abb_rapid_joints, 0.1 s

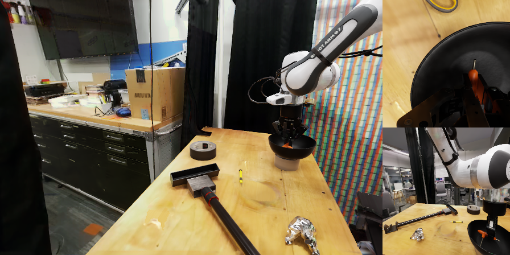R joints 7 10 -31 -133 6 139 -106, 470 -208 90, -3 -1 -100, -98 21 3, 14. Camera 385 609 420, 54 -78 -32, -83 -55 -4
MoveAbsJ [7.1,9.9,-30.6,-132.9,5.5,139.5,-105.7], vmax, fine, tool0;
g_MoveTo 13.6;

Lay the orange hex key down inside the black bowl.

MoveAbsJ [6.1,11.8,-29.9,-131.6,8.4,141.1,-108.7], vmax, fine, tool0;
g_MoveTo 0.5;
